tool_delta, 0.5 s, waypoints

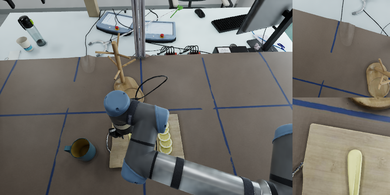R -85 711 223, 1 100 0, 98 -1 22, 45. L -375 285 513, 0 100 -1, 96 0 30, 88. Camera 759, 0 86 51, 100 0 0

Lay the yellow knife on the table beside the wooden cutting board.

R500501500500500500501 L500500500500500500499
